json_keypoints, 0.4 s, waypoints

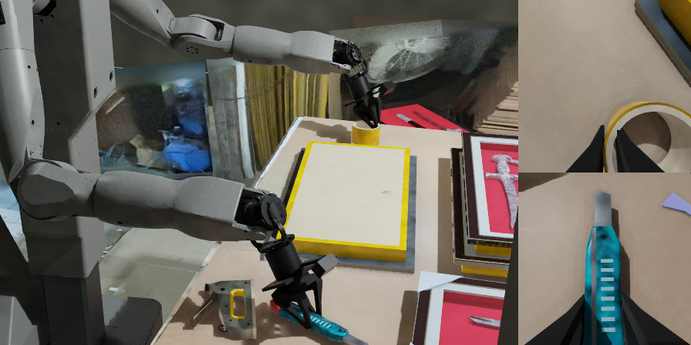R 684 -538 21, 47 -31 -83, -53 -85 1, 32. L 790 371 46, 43 -30 -85, -57 -82 0, 10. Base. Camera 762 -1770 892, -13 90 -42, 99 14 0
{"right": {"points": [627.4, -501.3, 120.0, 698.0, -515.9, 20.6, 670.5, -560.2, 21.2]}, "left": {"points": [737.6, 407.6, 147.4, 781.0, 358.9, 45.5, 798.5, 383.8, 45.6]}, "base": [0.0, 0.0, 0.000]}

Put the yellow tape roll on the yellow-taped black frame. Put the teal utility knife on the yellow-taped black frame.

{"right": {"points": [628.1, -499.4, 172.0, 690.4, -527.0, 72.7, 679.9, -544.0, 72.8]}, "left": {"points": [736.2, 408.7, 196.3, 782.1, 364.6, 94.1, 793.6, 381.0, 94.1]}}
